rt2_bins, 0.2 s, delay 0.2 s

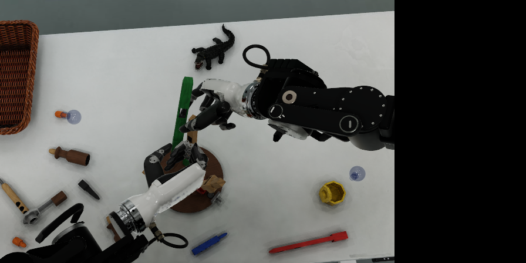R 405 10 228, -10 96 -26, 89 -3 -46, 26, tips -66 117 167, -74 168 184, -68 118 134, -87 121 123, -107 124 112. L 378 21 179, 88 -3 -47, -7 -99 -8, 14, tips 29 117 189, 31 170 199, 38 127 148, 59 132 142, 80 135 135. Camera 102 10 931, 37 -3 -93, -9 -100 0

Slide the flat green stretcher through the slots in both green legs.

0 128 129 127 128 127 127 248 128 129 127 128 124 127 128 128 128 128 128 128 128 128 128 128 128 128 128 128 128 255 128 128 128 128 128 128 128 128 128 128 128 128 128 128 128
